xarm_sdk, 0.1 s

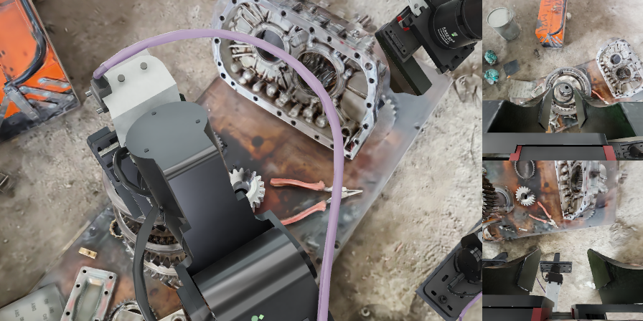R 281 -248 418, 48 2 -88, 3 -100 0, 87. L 381 142 547, 87 -12 -47, -15 -99 -2, 40. Camera 152 217 1049, 28 -26 -92, -69 -73 0
right.set_servo_cartesian([281.2, -248.5, 418.3, -179.8, -28.8, 1.8])
right.set_gripper_position(850)
left.set_servo_cartesian([381.3, 141.7, 547.4, -177.5, -61.9, -11.0])
left.set_gripper_position(394)

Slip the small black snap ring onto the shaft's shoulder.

right.set_servo_cartesian([281.1, -248.5, 418.3, -179.8, -28.8, 1.8])
left.set_servo_cartesian([392.4, 134.5, 551.2, -179.9, -63.7, -10.8])
left.set_gripper_position(328)
